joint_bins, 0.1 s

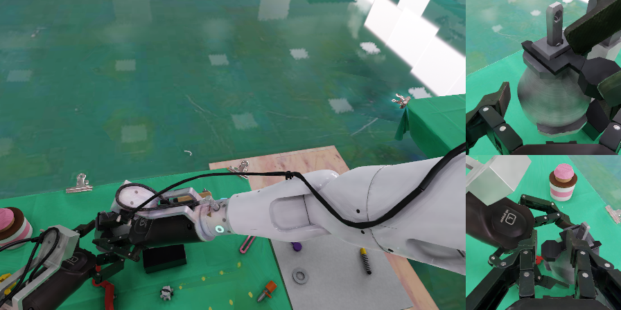R joints 100 -72 -136 52 38 -35 -43, 512 109 218, 28 82 -50, 95 -32 1, 35. L joints -68 53 113 -62 94 -37 -78, 555 109 140, 76 -50 -42, -56 -83 -2, 96. Camera 220 -48 763, 63 -19 -75, -20 -98 7

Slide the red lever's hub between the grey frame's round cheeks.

128 128 128 128 128 128 128 92 128 127 128 127 128 128 128 255
